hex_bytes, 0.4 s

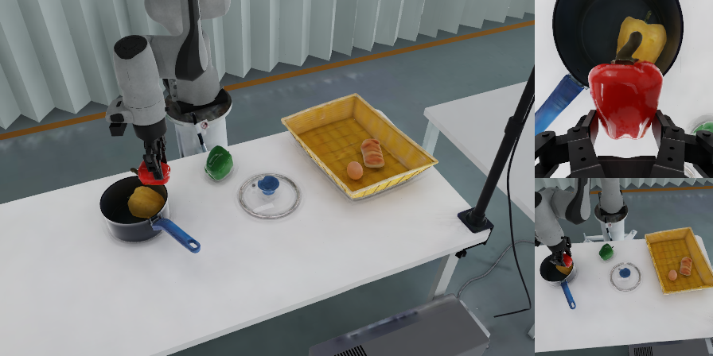R -268 865 942, 4 100 -4, 1 4 100, 49. Camera 1050, 0 69 72, 100 0 0

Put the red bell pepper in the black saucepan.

A8E6418758057DEB84E5D
